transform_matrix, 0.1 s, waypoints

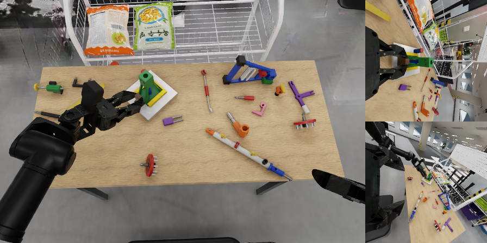R 264 -261 304, 55 57 -61, 0 -73 -68, 94. L 574 142 51, 60 -63 -50, -71 -70 3, 21. Camera 157 10 846, 38 -2 -92, -3 -100 0
right matrix: 0.833 -0.004 0.553 0.264 -0.379 -0.733 0.565 -0.261 0.403 -0.681 -0.612 0.304; gripper: 0.094
left matrix: 0.366 -0.712 0.600 0.574 -0.336 -0.702 -0.628 0.142 0.868 0.028 -0.496 0.051; gripper: 0.021

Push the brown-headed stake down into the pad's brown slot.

right matrix: 0.833 -0.004 0.553 0.264 -0.378 -0.733 0.565 -0.261 0.403 -0.680 -0.612 0.303
left matrix: 0.353 -0.714 0.604 0.574 -0.346 -0.700 -0.625 0.143 0.869 0.012 -0.494 0.049; gripper: 0.000
